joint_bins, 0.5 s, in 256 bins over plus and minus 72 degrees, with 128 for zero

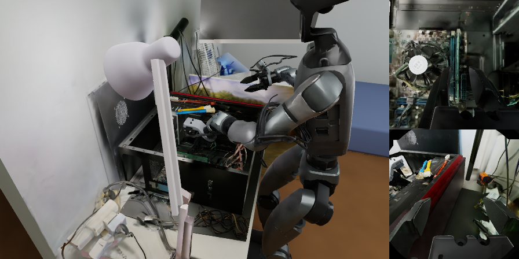R joints -3 -10 -50 -14 3 21 74, 239 -274 212, 87 39 -30, 39 -92 -6, 82. L joints -55 19 -50 29 -83 27 52, 352 46 76, 55 1 -83, 3 -100 0, 27. Camera 83 745 679, 29 -77 -57, -94 -35 0

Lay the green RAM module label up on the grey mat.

128 128 128 128 128 128 128 255 127 124 127 139 130 125 122 82
